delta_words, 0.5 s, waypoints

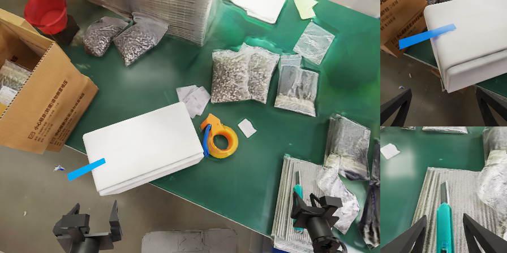R 390 697 -28, 9 64 76, 99 1 -13, 50. L -203 587 -47, -6 60 80, 100 4 5, 89. Camera 765, 5 96 27, 100 -5 0

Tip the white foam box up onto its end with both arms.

R left 20 up 60 away 10 ccw 7 tipleft 9 open 1 L close 45
